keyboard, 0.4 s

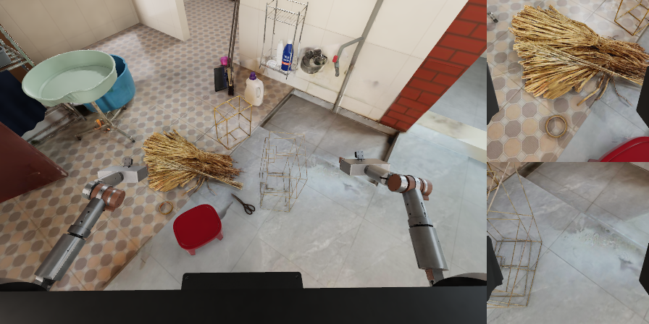R 464 748 516, 0 66 75, 100 -1 1, 72. L -459 769 491, -1 69 73, 100 1 1, 72. Base. Camera 1328, 0 83 56, 100 0 0

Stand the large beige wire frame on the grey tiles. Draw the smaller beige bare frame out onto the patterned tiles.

B 20 -1 -0.3
